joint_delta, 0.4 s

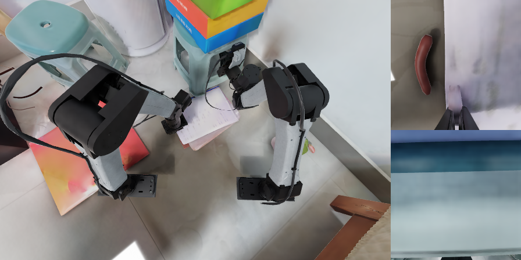R joints 13 140 64 84 -17 3, 547 -86 216, 86 50 13, 50 -87 -1, 0. L joints -31 120 53 -24 0 -60, 257 104 24, -1 0 -100, 49 -87 -1, 7. Camera 65 15 683, 27 -1 -96, 3 -100 2

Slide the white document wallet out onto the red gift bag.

R500495500500498499500 L500500500500500499493
